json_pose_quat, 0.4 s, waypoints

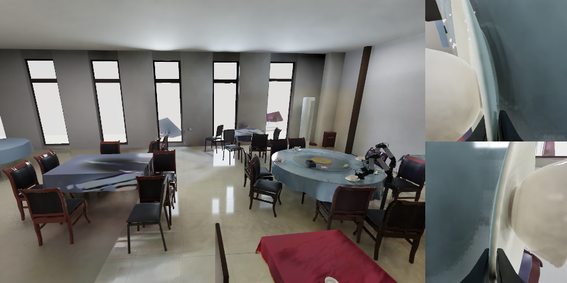R 377 -420 -34, 65 -68 -36, 25 -25 93, 6. L 345 518 -49, 51 75 -42, -33 -28 -90, 7. Camera 17 3953 1235, 67 -69 -25, -72 -70 0
{"right": {"position": [0.377, -0.420, -0.034], "rotation": [0.528, 0.763, 0.311, 0.208], "gripper": 0.006}, "left": {"position": [0.345, 0.518, -0.049], "rotation": [0.525, -0.788, 0.295, -0.128], "gripper": 0.007}}

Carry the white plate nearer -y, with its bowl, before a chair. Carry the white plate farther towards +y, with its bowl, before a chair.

{"right": {"gripper": 0.000}, "left": {"position": [0.358, 0.518, -0.030], "rotation": [0.541, -0.781, 0.259, -0.173], "gripper": 0.000}}
